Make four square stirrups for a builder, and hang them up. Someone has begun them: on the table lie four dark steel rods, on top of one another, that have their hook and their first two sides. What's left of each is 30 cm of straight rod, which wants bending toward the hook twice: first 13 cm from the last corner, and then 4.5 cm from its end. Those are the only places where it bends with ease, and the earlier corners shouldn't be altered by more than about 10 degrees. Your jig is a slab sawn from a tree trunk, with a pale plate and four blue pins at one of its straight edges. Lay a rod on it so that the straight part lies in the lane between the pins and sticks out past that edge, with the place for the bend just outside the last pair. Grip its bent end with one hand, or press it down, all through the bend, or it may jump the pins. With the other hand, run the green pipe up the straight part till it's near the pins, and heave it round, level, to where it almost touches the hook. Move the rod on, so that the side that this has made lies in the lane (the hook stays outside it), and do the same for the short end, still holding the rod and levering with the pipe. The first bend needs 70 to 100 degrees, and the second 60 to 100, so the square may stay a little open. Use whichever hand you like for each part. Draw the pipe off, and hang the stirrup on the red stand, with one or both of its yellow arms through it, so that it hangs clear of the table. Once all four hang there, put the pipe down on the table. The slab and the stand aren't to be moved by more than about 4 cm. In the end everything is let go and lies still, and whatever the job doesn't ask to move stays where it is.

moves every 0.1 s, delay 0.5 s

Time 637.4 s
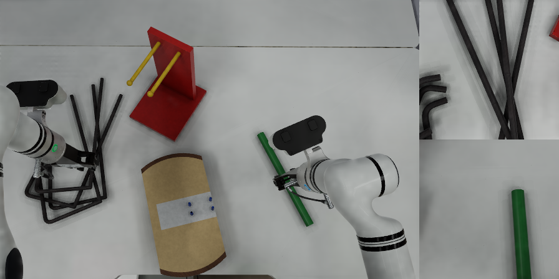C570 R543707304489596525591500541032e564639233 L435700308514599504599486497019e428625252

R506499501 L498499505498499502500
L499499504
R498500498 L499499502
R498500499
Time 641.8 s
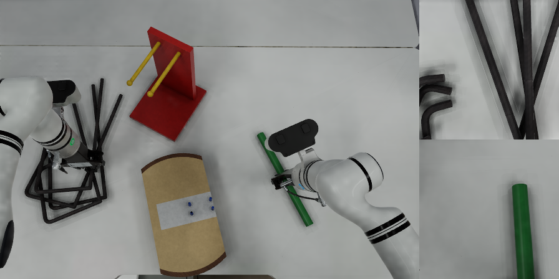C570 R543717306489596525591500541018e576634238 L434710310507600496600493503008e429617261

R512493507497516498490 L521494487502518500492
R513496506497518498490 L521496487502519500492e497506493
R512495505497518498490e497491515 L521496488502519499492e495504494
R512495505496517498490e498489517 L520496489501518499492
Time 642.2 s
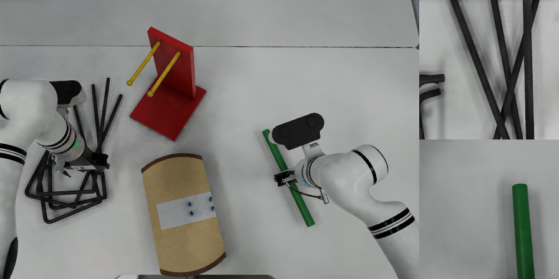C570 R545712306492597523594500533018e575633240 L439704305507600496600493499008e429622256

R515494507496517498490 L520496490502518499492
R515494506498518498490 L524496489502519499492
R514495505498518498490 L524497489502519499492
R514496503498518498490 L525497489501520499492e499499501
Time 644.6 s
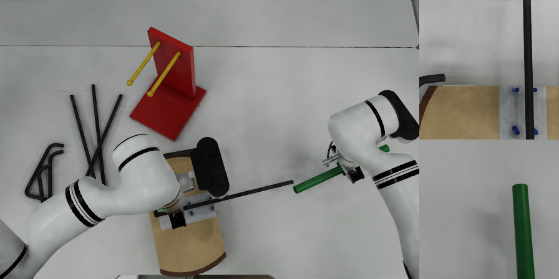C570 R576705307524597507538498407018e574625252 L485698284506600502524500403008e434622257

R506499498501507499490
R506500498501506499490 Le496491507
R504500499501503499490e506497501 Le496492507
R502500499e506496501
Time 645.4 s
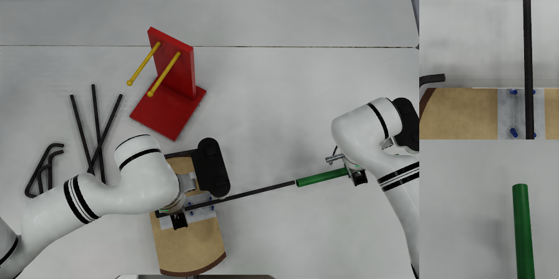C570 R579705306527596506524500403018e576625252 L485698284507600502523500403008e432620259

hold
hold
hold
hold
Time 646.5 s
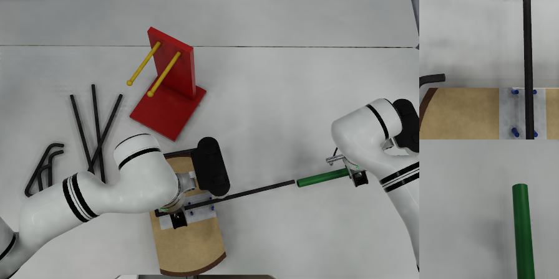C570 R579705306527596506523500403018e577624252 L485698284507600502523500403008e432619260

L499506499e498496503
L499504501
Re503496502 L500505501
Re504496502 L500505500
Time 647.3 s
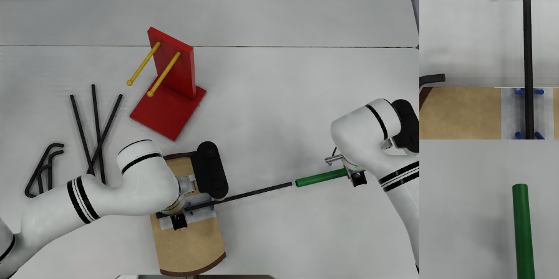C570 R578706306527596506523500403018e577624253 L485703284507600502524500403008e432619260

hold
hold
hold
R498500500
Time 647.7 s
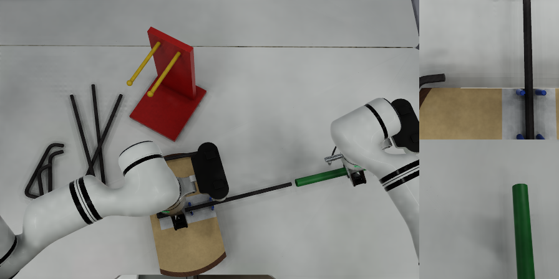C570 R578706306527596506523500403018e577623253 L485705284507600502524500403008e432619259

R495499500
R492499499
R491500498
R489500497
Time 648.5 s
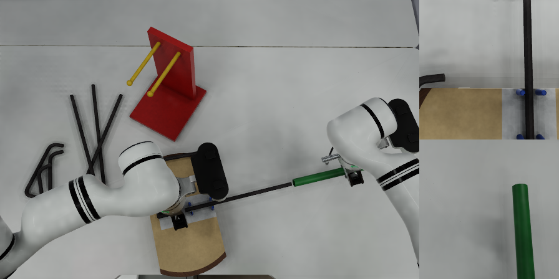C570 R577706306527596506523500403018e577623253 L485705284507600502524500403008e432618260

R477500494
R476500494
R471500492
R461501490e483498506
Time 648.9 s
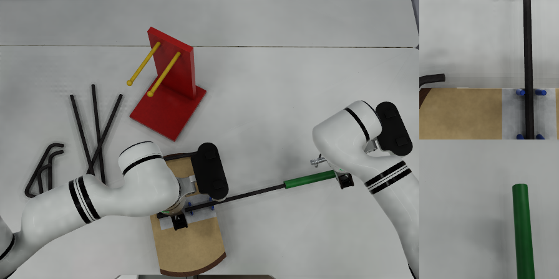C570 R570706304527596506522500402018e574624254 L485705284507600502524500403008e432618260

R477501494e493495507
R478500495
R472499493
R461500490
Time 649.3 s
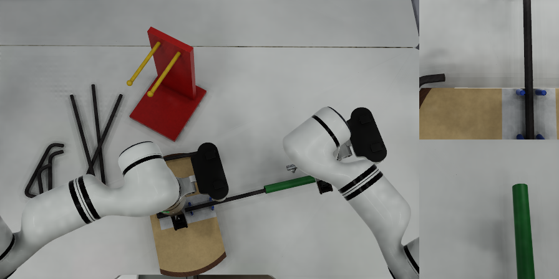C570 R557706302527596507522500403018e567625255 L485705284507600502524500403008e432618260

R477500493
R485500504502491501490
R487500514506485501490e509496503
R485500519508483503490e515496503
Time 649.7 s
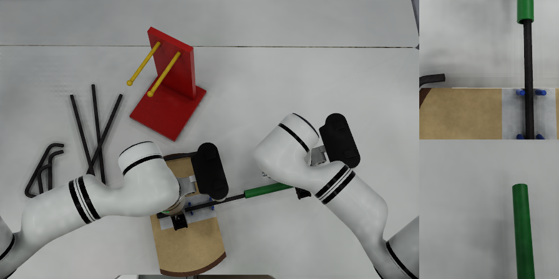C570 R546706299527596506522500402018e562625256 L485705284507600502523500403008e432618260

R488500521507482504490
R489500520507482505490
R488500520507483505490
R487501518506483505490
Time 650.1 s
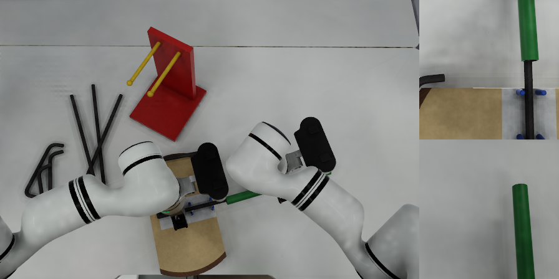C570 R538706300525596513533504406018e558625257 L485705284507600502524500403008e432618260

R486500518506483506490
R484500516506483507490
R483500515506483507490
R482500514505483507490
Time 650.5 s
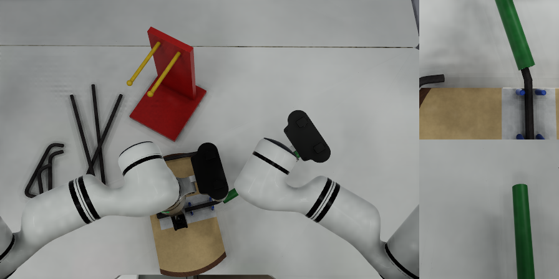C570 R534706307516595526554514417018e564624257 L485705284507600502524500403008e432618260

R481500513504483507490
R479500511502482505490
R478500510501481502490
R477500508500481501490
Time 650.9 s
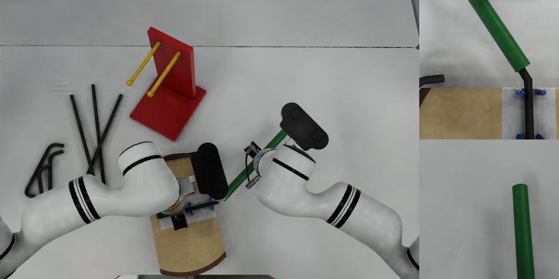C570 R527706315498593538574527438018e571624255 L485705284507600502524500403008e431618260

R476500507500481501490
R485500503500489501490e492499504
R487500501500491500490e491500503
R484500501500488500490
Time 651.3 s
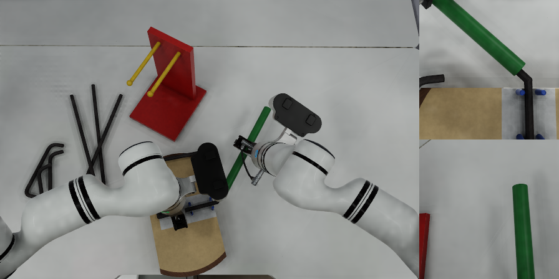C570 R520706320483591539585533458018e575622255 L485705284507600502524500403008e431618260

R483500501499488500490
R489500500499494500490
R491500499500495501490
R489500498500494501490
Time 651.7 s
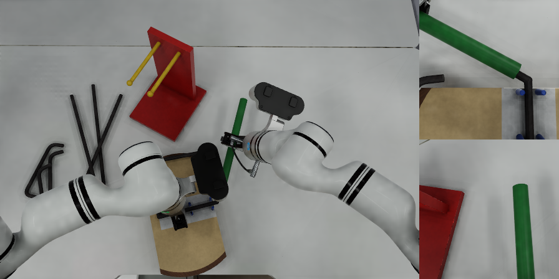C570 R513706323475590534592534478018e572619259 L485705284507600502524500403008e431618260

R490500498500494501490
R490500498500494501490
R492500498499496500490
R492500498499496500490
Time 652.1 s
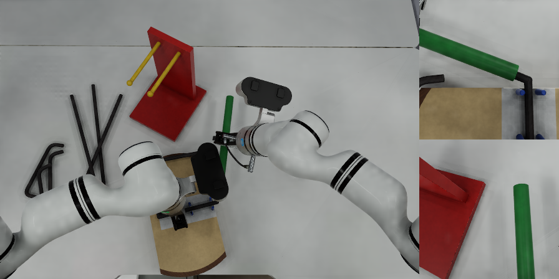C570 R508706324471591531594533490018e569618261 L485705284507600502524500403008e431618260

R491500498500495501490
R491500498500496501490
R494500498
R496500498
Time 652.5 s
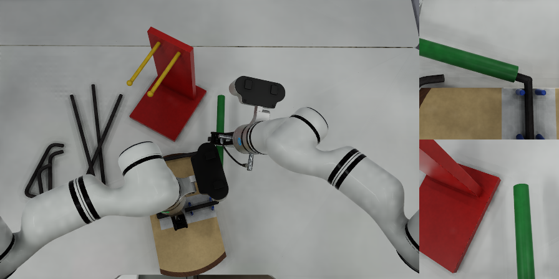C570 R506706324468590528594534497018e567617262 L485705284507600502523500403008e431618260

R496500498
R496500498
R497500498
R498500498
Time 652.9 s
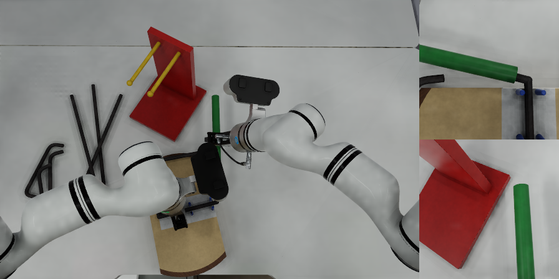C570 R504706324467591527594533502018e565617263 L485705284507600502523500403008e431618260

R498500499
R498500499
hold
hold
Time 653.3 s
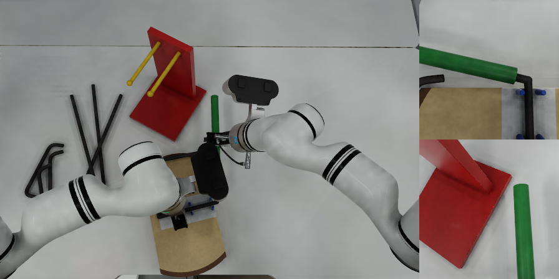C570 R503706324467591527594534502018e565617263 L485705284507600502523500403008e431618260

hold
R502494501 L500494500
R503488502500502500490 L500488500
R507485504501505499490 L501484502500502500492
R510485505501505499490 L502484503501505500492
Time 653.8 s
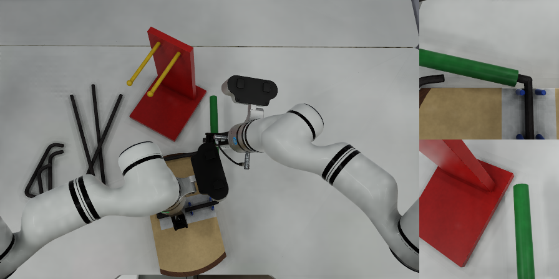C570 R503706323467590526594534503018e565617263 L485705284507600502523500403008e431618260

R517489503501510499490 L500488502501511499492
R524493503501516499490 L499492501501516499492
R526497500501517499490 L498495501500516499492
R527499499501517499490 L498497501500517499492
R525500497501517499490 L496498503501516499492
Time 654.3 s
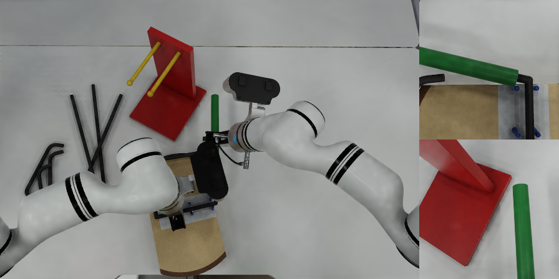C570 R503702323467591527594534498018e567616263 L484701283506600501521500402008e431617261

R525500496501517499490e508515484 L495498504501516499492
R524500495501516499490e505516483 L494497505501517498492
R522501492501517499490 L493498505501516499492
R521500490499517497490 L492498507501516499492
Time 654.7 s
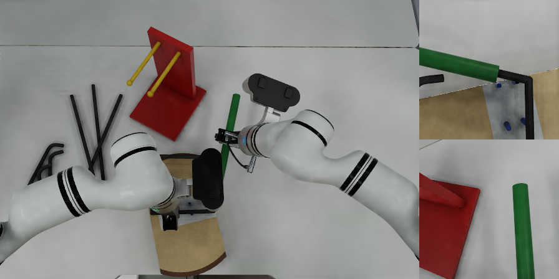C570 R512699321475591534590534474018e573618260 L482699282506600499495499400008e429614263

R521500489497517494490 L492498508500517499492
R519499489496517493490 L491498510501516499492
R516498488496517493490 L492497512501515499492
R517499487496517493490 L491497514501516499492
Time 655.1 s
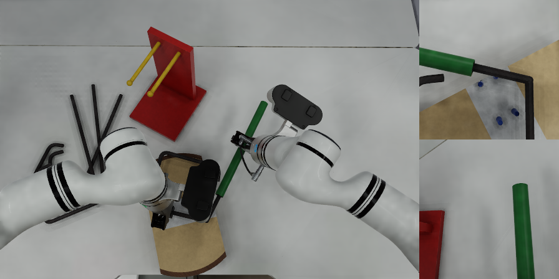C570 R520699319484591539583534455018e575622256 L479699283506600497473499404008e426612263

R516499486495516494490 L491498515501516499492
R515499486494517495490 L491498516501516499492e500497502
R514499485494518495490 L492497517501516499492e502497502
R510499485494515495490 L494498517501514499492
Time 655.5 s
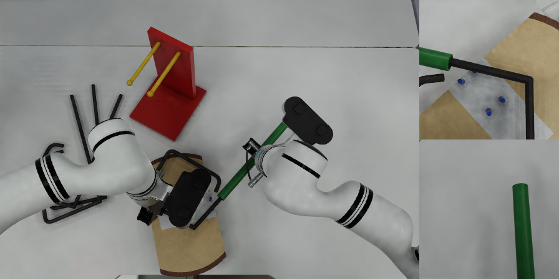C570 R527700313500594535570525433018e571624255 L474699285505600495449499414008e424610264

R508499487495512496490 L496497516501512499492
R507498490497511497490 L498497515502509499492
R506498495498506498490 L501497510502505499492
R505499497498505498490e500493507 L501497509501504499492
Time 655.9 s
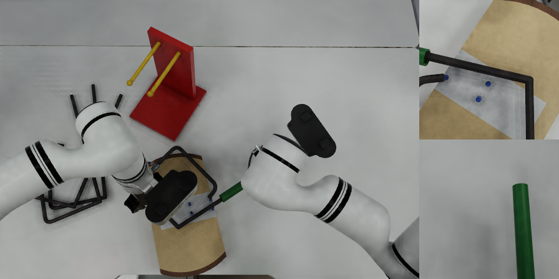C570 R533700306515596525552514415018e565624257 L469699289504600494428499430008e423608265

R506499496498506498490e501492508 L500497510501505499492
R507498498499505498490 L501497511501504499492
R507498498499505498490 L503497510501504499492
R506499498499505498490 L503497509502504499492
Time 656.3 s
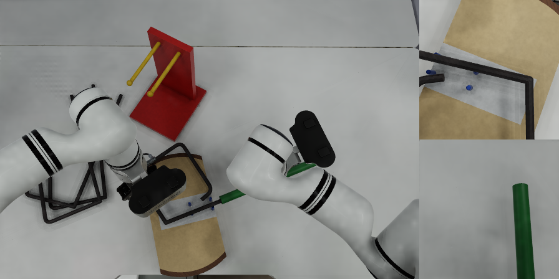C570 R535700300522596515537506407018e560623258 L467699294503600493418499443008e424607266

R504499498499504499490 L503497508501504499492
R505499497499504499490 L502498509501504499492
R505499498499504499490e502493506 L502498508
R504499500e502493506 L504497505
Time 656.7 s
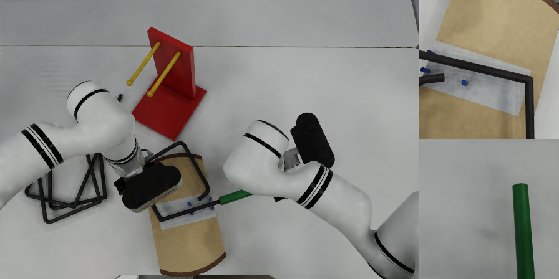C570 R536700298524597510530502405018e559621260 L465699296503600492414498449008e425606267

R505498504 L504497504
R505499503 L504497504
R505499503 L504497505
R505499503 L503497505
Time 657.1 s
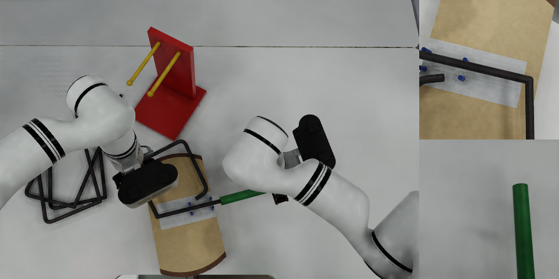C570 R536700295525597506524499403018e558621260 L465699298502600492411499454008e426605268

R504499502 L502498503
R502500501 L501499501
hold
hold
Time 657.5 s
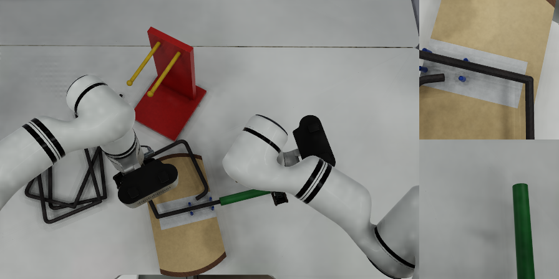C570 R536699296525597506524499403018e559620261 L465699298503600493411499454008e426605268

hold
hold
R500503500 L501503501502500500492
R499506500 L502506502504501500492
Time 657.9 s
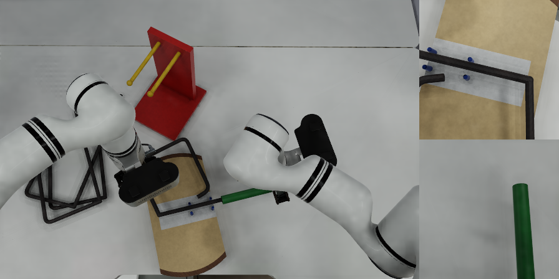C570 R537699296526596506524500403018e559620261 L465699299503600493411500454008e426605268

R498509499 L500510500503501501492
R498511499 L499512499
R499511499 L500511498
R499509499 L499510498
R499507500e502496503 L499508498
R499505500e502495504 L499506498
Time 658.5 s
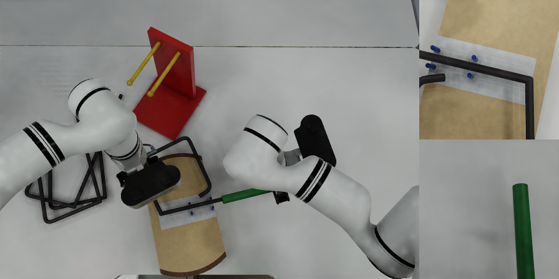C570 R537701296526596506524500403018e559620261 L466700300503600497411502455008e426606267

R497501509502493501490 L499504499
R495500517503485501490 L499503499
R493500519504482502490 L499502499
R492500519504483502490 L499502499
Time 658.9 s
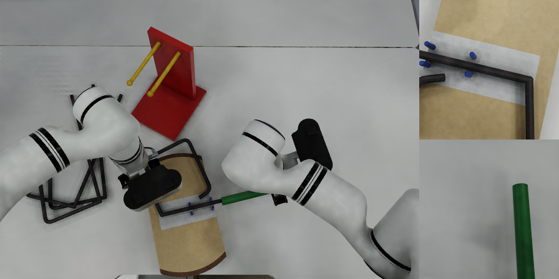C570 R537705296526596506524500403018e558621261 L466703300503600497411502455008e427607267

R490500519503482502490 L498501499
R488500519503482502490 L498501499
R487499518503482503490
R486499518503482503490
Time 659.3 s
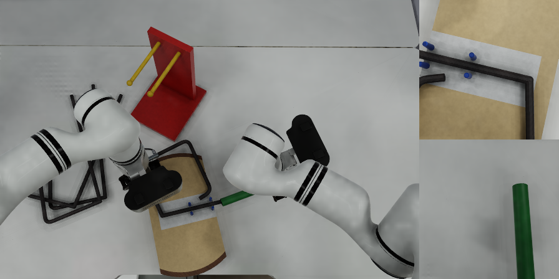C570 R536706300524596512537503407018e560619262 L466704299503600497411502455008e427608266

R484499517503482504490
R483500516503482504490
R482500514503482504490
R481500513503482504490
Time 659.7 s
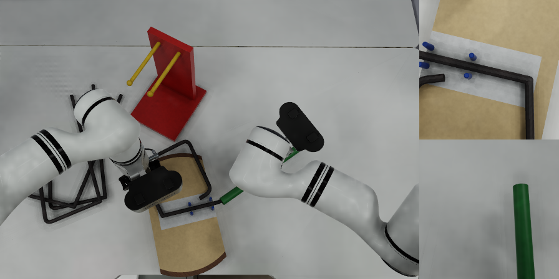C570 R531706309515596523563508423018e562618262 L466704299503600497411502455008e427608266

R481500512502482504490
R480500510501483504490
R479500509501483504490
R478499508502482504490
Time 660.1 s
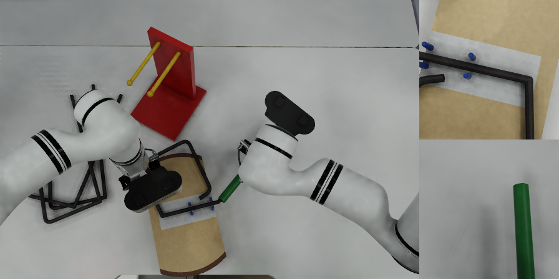C570 R526706315505596529579514440018e565617263 L466705299503600497411502455008e427608266

R477499506501482504490
R477499505501482504490
R479499503500484504490e494503499
R481500501500487504490e494503499
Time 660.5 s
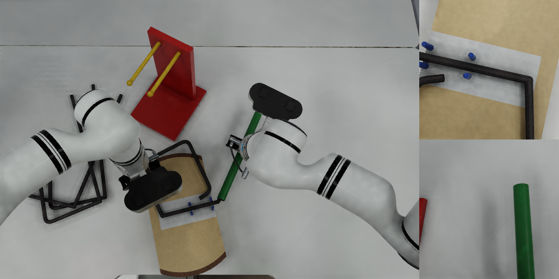C570 R518706320492595531591519463018e566616263 L466705299503600497411502455008e427608266

R484501500500490503490
R490500499500494502490
R491499499500495502490
R490499499500494502490
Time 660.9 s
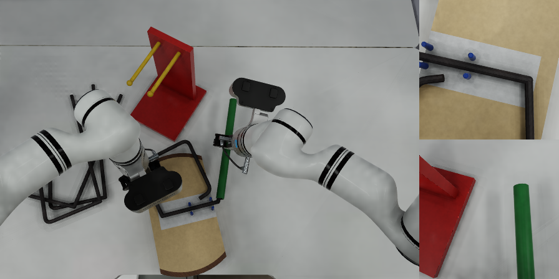C570 R509705322479594529596524489018e565615264 L466705299503600497411502455008e427608266

R491500499500495502490
R492500499500495501490
R492499499499495501490
R492499499500495501490
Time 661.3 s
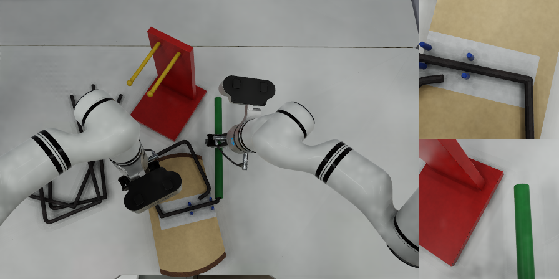C570 R504706323472593526596528503018e563615264 L466705299503600497411501455008e427608266

R492499499500496502490
R493499499500497502490
R495500499
R496499499
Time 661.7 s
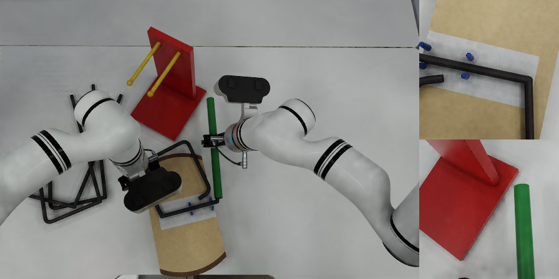C570 R502706323470592523595529509018e562615265 L466705299503600497411501455008e427608266

R496499499
R496499499
R496499499
R496499499
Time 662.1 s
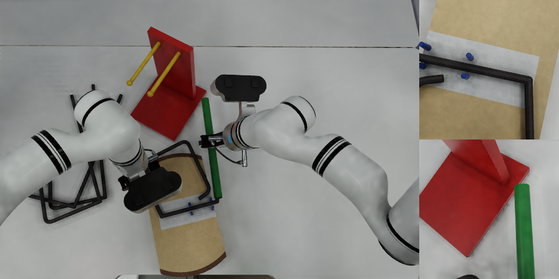C570 R501706322468592522594530513018e561615265 L466705299503600497411501455008e427608266

R497499499
R497499499
hold
L502500501
L502500501
L502500501
L502500501
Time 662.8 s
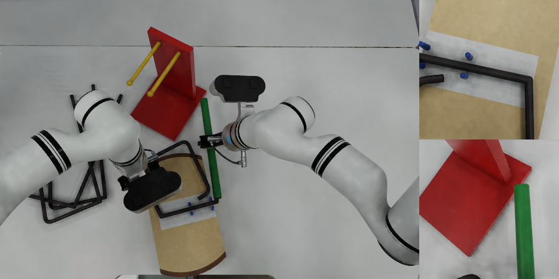C570 R500706322467592522594530513018e561615265 L466705299502600497411501455008e427608266

R508500502500508500490 L503500500
R516500504500515500490 L504500500500502499492
R516492504501512500490 L504492500
R512484504501506501490 L504485500
R508482507 L503480500
R507483511500502501490 L503480500
